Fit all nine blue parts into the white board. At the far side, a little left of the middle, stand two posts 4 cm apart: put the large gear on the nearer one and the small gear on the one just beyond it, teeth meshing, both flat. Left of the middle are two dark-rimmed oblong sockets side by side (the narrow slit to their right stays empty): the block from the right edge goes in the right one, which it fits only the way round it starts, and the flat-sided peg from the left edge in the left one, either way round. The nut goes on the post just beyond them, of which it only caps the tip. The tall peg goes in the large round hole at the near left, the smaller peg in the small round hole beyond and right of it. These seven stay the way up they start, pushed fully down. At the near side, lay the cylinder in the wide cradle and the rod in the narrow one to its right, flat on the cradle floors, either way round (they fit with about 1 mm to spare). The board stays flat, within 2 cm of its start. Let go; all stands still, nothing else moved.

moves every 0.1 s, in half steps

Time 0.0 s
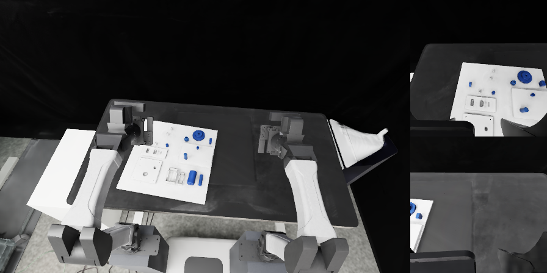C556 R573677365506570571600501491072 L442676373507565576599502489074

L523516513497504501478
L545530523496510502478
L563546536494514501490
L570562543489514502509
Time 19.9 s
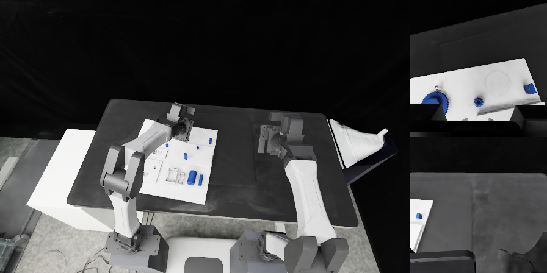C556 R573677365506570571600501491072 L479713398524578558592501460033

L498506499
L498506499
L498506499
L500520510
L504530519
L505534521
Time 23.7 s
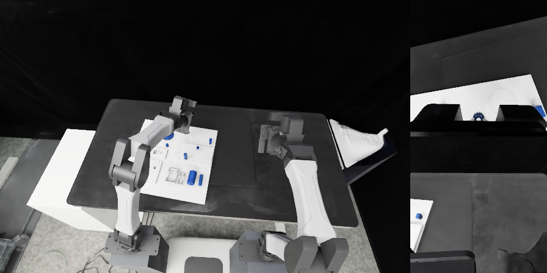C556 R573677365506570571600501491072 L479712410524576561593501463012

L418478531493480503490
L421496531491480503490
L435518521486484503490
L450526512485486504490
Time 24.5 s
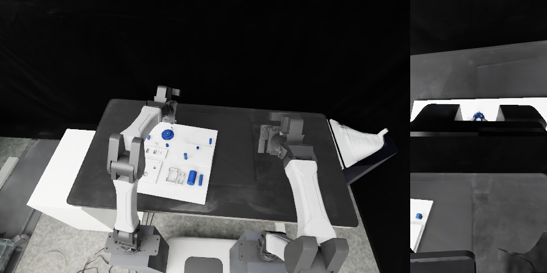C556 R573677365506570571600501491072 L463711421515576563597501476012

L488526492492496502490
L492524490492496502490
L492524490492496502490
L492526490493496500490
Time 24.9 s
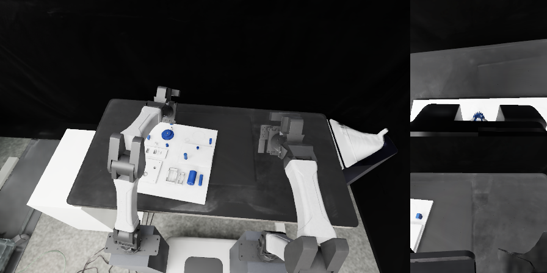C556 R573677365506570571600501491072 L463712421515577562597501476012

L492530490493496500490
L494534491494496501490
L494532491494496501490
L495532489493498500490
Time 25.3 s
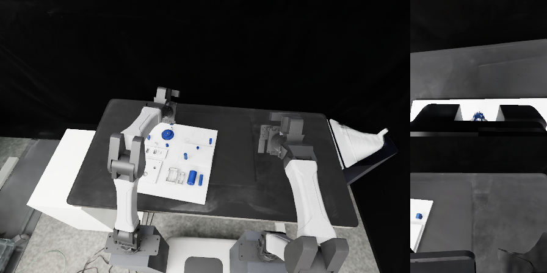C556 R573677365506570571600501491072 L462713421514577563597501477012

L496528488493498500490
L496524488493498500490
L495524487494498501490
L496524488494498501490
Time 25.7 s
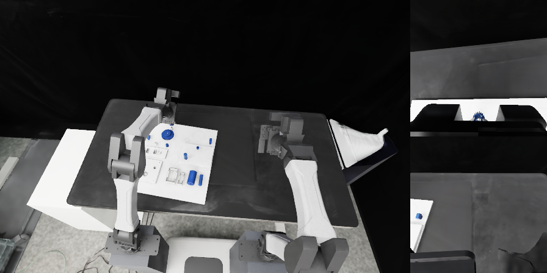C556 R573677365506570571600501491072 L462715421514577562597501477012

L495520489494498501490
L496510495
L497502498
L498502496
hold
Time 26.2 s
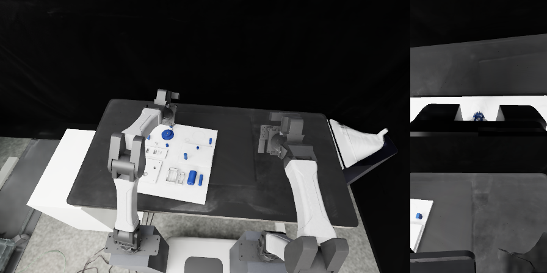C556 R573677365506570571600501491072 L462717420514578561597501477012

hold
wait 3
L501502498
L501506498497498501490
L501510498
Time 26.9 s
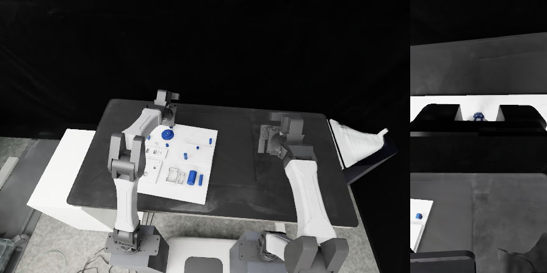C556 R573677365506570571600501491072 L462717420514578560597501477012

L500514500
L501516498496500499490
L501518498
L501522498
L499524497
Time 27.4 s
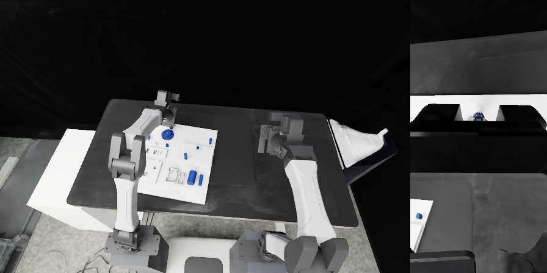C556 R573677365506570571600501491072 L462718420514579560597501477012

L499530494
L498534492
L498536492
L498536492494498501490
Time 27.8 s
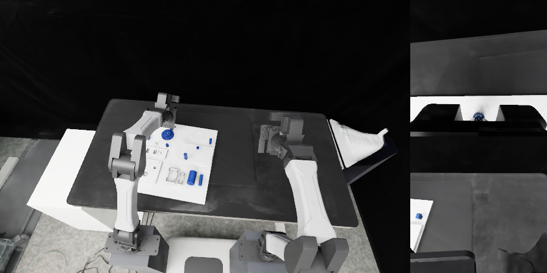C556 R573677365506570571600501491072 L462721420514578561597500477012

L498530492493498503490
L498530492493498503490
L498530492494500501490
L498526492
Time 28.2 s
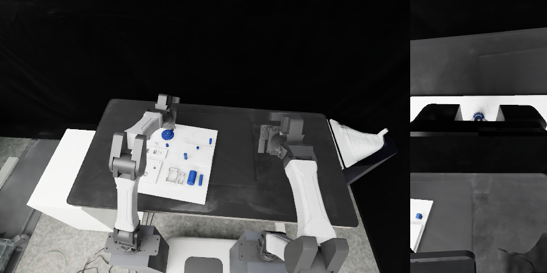C556 R573677365506570571600501491072 L462723420514578561597500477012

L500530490494500501490
L498538489492500502490
L498538489492500502490
L498538489492500502490
L498538489492500502490
L498538489492500502490
L498538489492500502490
L498538489492500502490
L498538489492500502490
L498538489492500502490
L498538489492500502490
L499520494497500501490
L500502500500500500490
L500502500500500500518
L498504499500500500518
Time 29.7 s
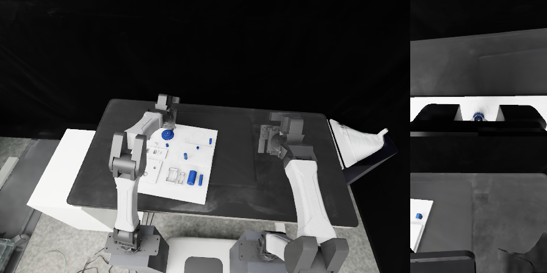C556 R573677365506570571600501491072 L462723420514578561597500477022

L498504499500500500517
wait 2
L499496504
L499496504
L498476499
L499458494
L498434489
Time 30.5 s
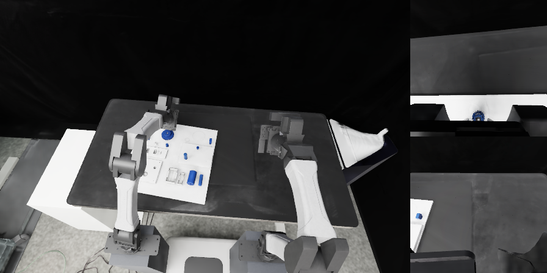C556 R573677365506570571600501491072 L462724419514579560597500477030

L497412483
L518402474503498499510
L542398463506498499510
L568412457506496499506
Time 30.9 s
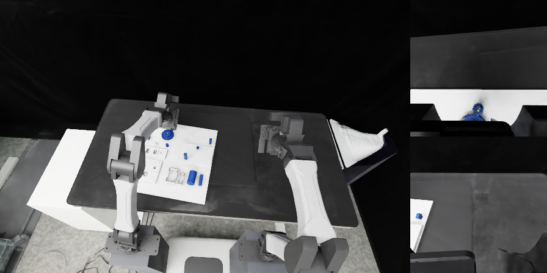C556 R573677365506570571600501491072 L463718417513579559598500479041

L589430452506496499500
L596452445
L588468439
L576474438499492502500
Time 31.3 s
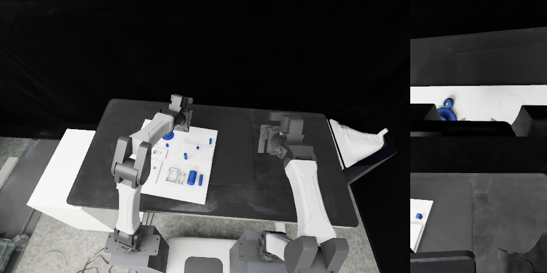C556 R573677365506570571600501491072 L478715410514579560597500477040

L571472442500488500500
L574466444502488501500
L577462444503490499500
L576462445503490499500
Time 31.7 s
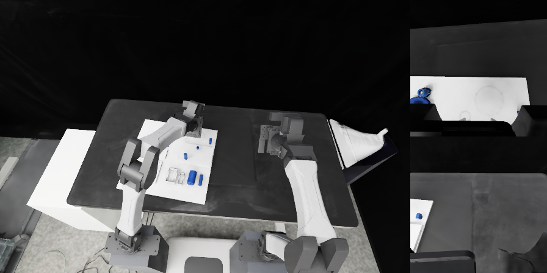C556 R573677365506570571600501491072 L491716403512579560598501480040

L572462448503490499500
L563462454503490499500
L555460462503490499500
L545460473504492498500
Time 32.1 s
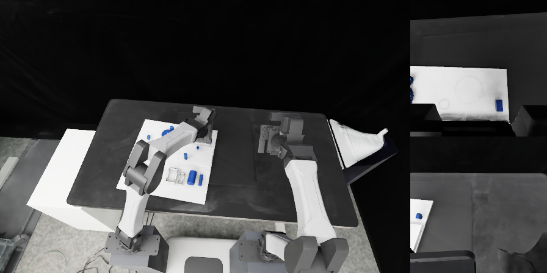C556 R573677365506570571600501491072 L501716397510580560598501482040

L540462481504492498500
L526470484503494499500
L523480487
L523488491
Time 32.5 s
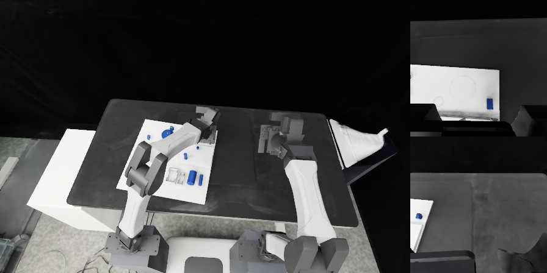C556 R573677365506570571600501491072 L504714395510578561599500485040

L525492493
L526496494
L527500492
L527502492
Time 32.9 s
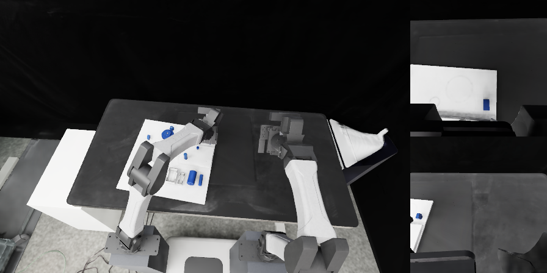C556 R573677365506570571600501491072 L506715396509578561599500485040

L523498494
L519492494
L516488494
L515486496
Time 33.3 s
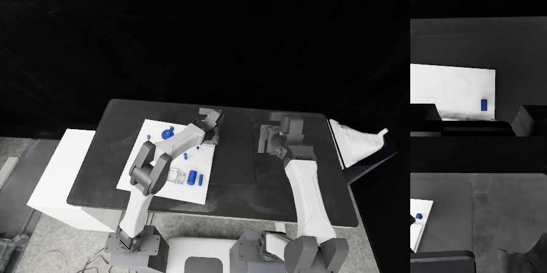C556 R573677365506570571600501491072 L507716395509578561599500486040

L515486493
L515488493
L512490493
L505498493
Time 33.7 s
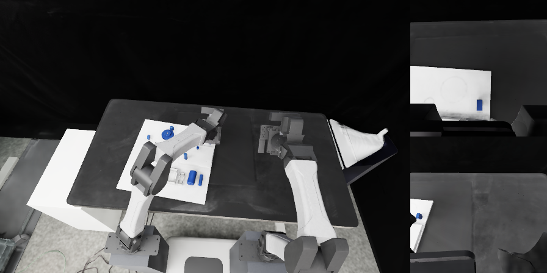C556 R573677365506570571600501491072 L510714395510578562599500485040

L498502496
L495504497
L496504499
hold
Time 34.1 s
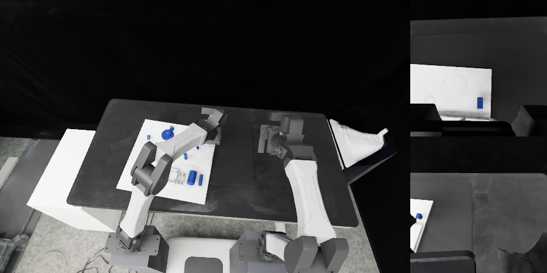C556 R573677365506570571600501491072 L509714394508579561599501485040

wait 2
L500510510
L502520518
L503528524
L507526529
L507512529503500495500
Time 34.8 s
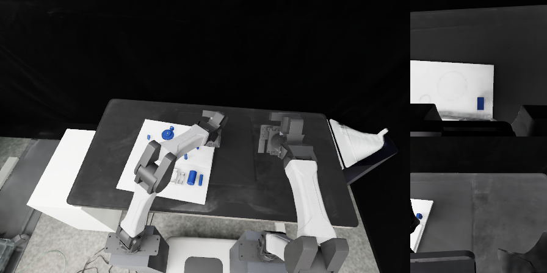C556 R573677365506570571600501491072 L509721394506581558599503485040

L508502534506500492500
L508496537508500491500
L507496536508502491500
L509502533506502492500
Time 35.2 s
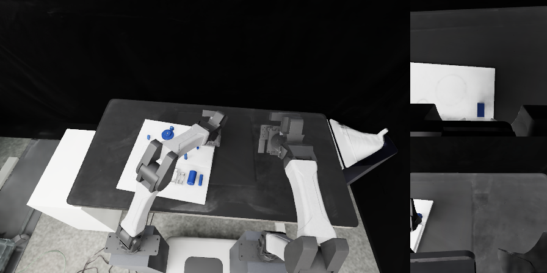C556 R573677365506570571600501491072 L509722397506581559599503486040

L510504531506502492500
L510504531506502492500
L508500527506504492500
L507494525506504492500
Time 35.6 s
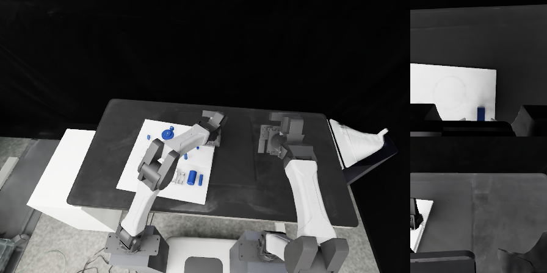C556 R573677365506570571600501491072 L509724398506581559599503487040

L509490523506504492500
L510490521506504492500
L508490520505504493500
L508490520505504493500
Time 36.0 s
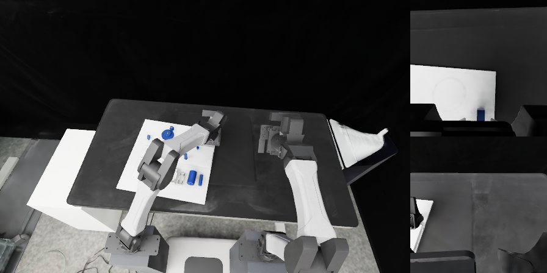C556 R573677365506570571600501491072 L510724399507580560599502487040

L508492517506504495500
L505496511504504498500
L502500504
hold
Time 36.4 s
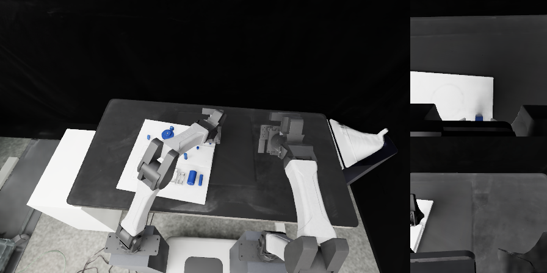C556 R573677365506570571600501491072 L511723401509578561599500485040

L499502497
L498502496
L498502496
L498502496
L498502496
L498502496
L499502497
L498502496
L498502496
L499502497
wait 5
L499502497
L497502498498500499460
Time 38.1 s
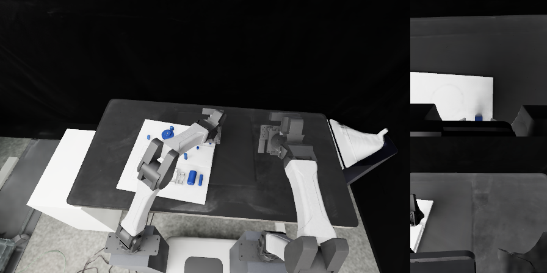C556 R573677365506570571600501491072 L511723401510578561599500485033

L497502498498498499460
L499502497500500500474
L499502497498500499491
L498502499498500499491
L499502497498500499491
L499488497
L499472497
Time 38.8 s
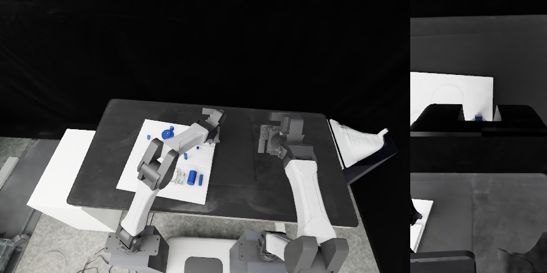C556 R573677365506570571600501491072 L511723401509579561599500485009

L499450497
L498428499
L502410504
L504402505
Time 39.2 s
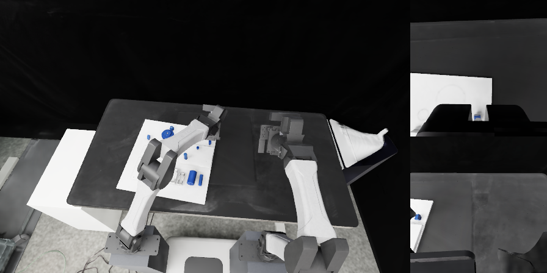C556 R573677365506570571600501491072 L511716401509579560599501485000

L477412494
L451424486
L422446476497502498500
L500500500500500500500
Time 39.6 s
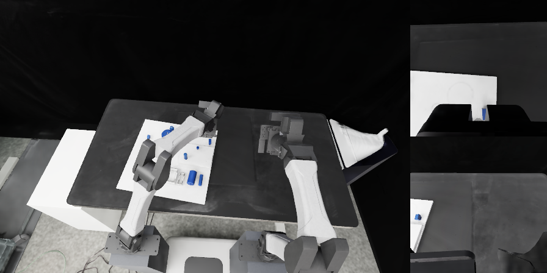C556 R573677365506570571600501491072 L505711400508581558599501486000

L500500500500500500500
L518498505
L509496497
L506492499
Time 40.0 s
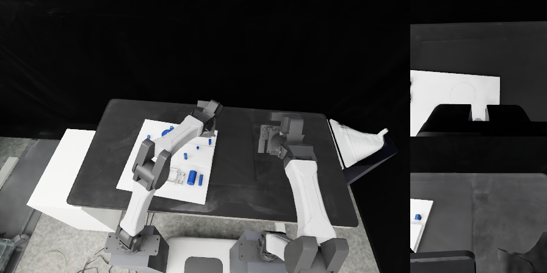C556 R573677365506570571600501491072 L505712400508581558599501486000

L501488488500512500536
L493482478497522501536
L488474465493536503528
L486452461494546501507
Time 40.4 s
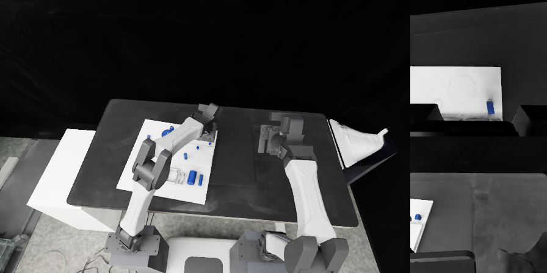C556 R573677365506570571600501491072 L504717396510585551597503477037

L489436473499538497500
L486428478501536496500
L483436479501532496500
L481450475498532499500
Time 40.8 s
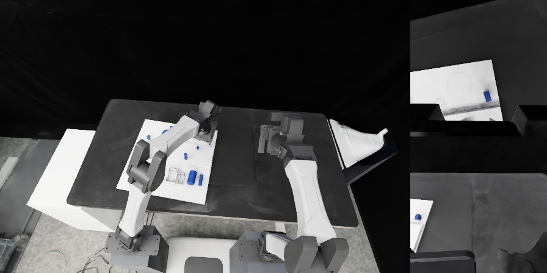C556 R573677365506570571600501491072 L503712393518586547592501462036

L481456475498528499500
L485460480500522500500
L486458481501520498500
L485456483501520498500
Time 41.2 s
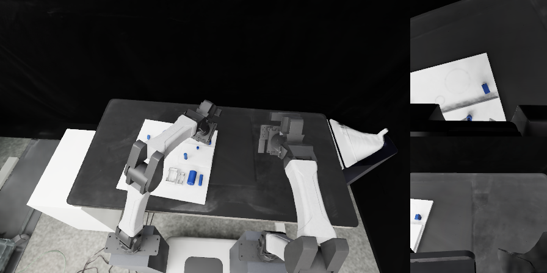C556 R573677365506570571600501491072 L502711391522588542588501452036

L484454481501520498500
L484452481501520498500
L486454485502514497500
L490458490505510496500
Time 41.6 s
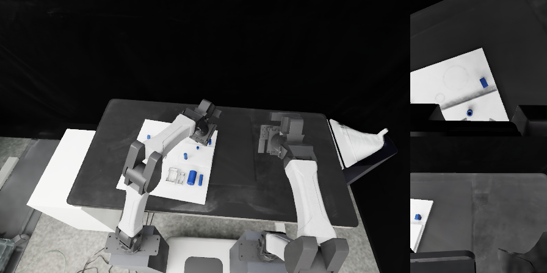C556 R573677365506570571600501491072 L501710389524589538584500446036

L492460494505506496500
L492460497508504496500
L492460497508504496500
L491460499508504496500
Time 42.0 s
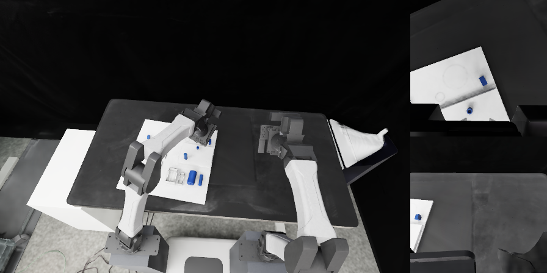C556 R573677365506570571600501491072 L500709388525589538584500445036

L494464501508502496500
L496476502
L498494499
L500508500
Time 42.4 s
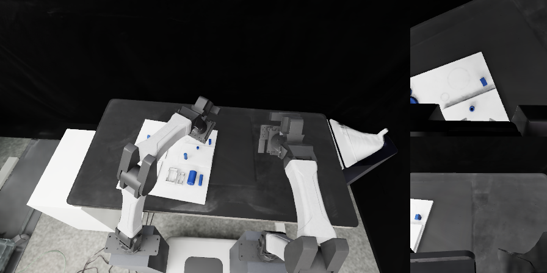C556 R573677365506570571600501491072 L500704388527587541583500445036

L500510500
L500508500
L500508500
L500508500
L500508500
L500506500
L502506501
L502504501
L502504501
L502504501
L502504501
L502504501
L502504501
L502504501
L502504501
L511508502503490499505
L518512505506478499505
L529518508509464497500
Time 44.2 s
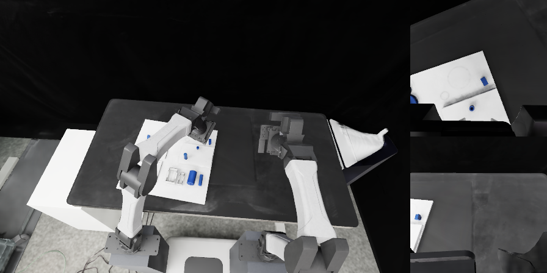C556 R573677365506570571600501491072 L499705388526587542586500448041

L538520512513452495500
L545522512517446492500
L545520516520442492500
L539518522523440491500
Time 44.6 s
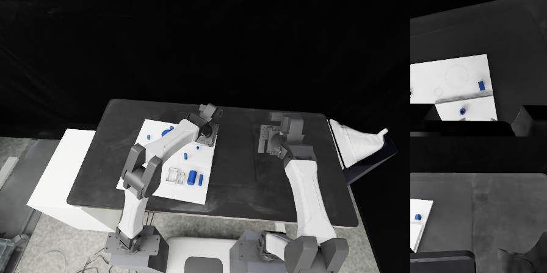C556 R573677365506570571600501491072 L505708387516585551595501468041

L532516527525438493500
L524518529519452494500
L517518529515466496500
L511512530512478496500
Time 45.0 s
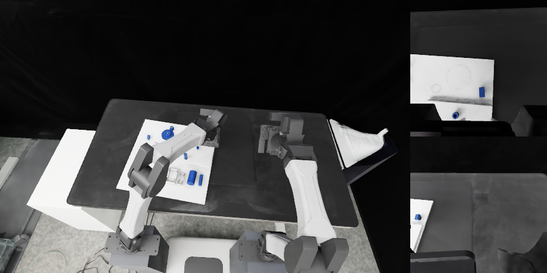C556 R573677365506570571600501491072 L507712389507582557599502486041

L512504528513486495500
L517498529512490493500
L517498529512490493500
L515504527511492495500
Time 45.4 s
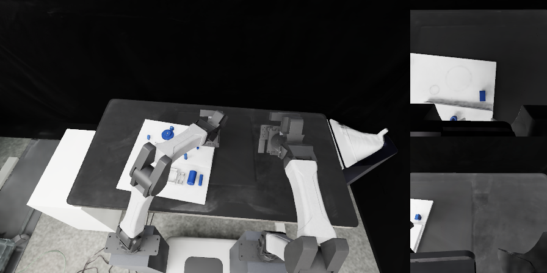C556 R573677365506570571600501491072 L507715390504581558599502490041

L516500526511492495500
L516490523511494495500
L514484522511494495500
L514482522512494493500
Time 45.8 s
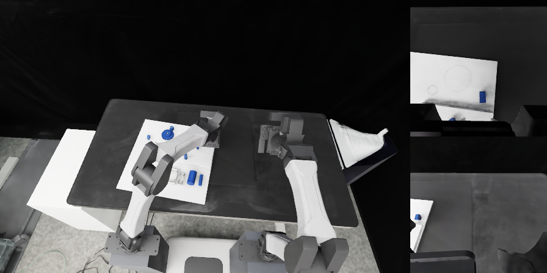C556 R573677365506570571600501491072 L508717391504582558600502490041

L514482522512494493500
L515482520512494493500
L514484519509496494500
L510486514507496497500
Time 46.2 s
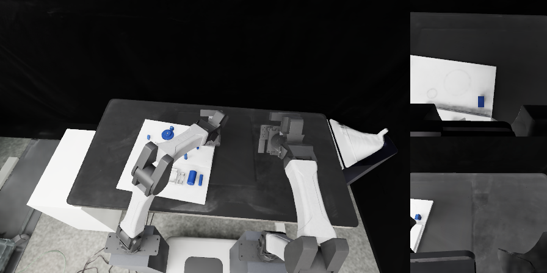C556 R573677365506570571600501491072 L509715393504579561600501493041

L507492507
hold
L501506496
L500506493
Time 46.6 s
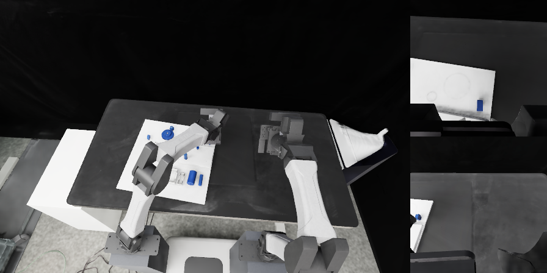C556 R573677365506570571600501491072 L509714394504578562600500494041

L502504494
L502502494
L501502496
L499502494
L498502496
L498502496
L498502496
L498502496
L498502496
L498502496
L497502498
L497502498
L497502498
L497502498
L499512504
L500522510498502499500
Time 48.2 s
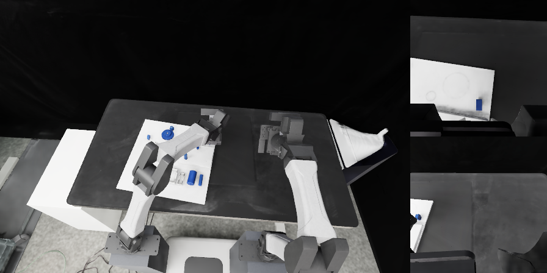C556 R573677365506570571600501491072 L509715394504578562600500494041

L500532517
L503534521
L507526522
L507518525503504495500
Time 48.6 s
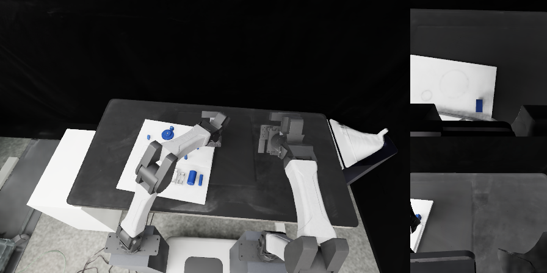C556 R573677365506570571600501491072 L510720394502580560600502494041

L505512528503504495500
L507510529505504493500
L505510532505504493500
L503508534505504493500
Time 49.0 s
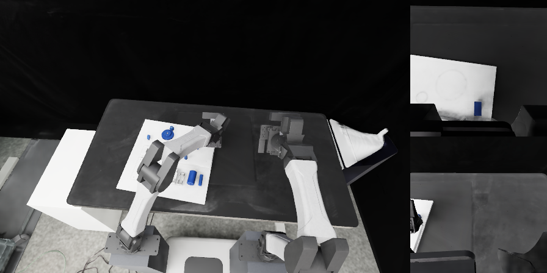C556 R573677365506570571600501491072 L510723395502580560600502493041

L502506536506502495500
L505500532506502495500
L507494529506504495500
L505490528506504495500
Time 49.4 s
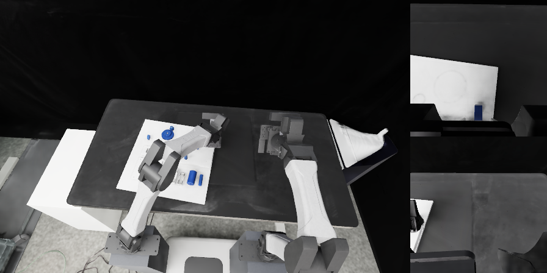C556 R573677365506570571600501491072 L510725396502580559600503493041

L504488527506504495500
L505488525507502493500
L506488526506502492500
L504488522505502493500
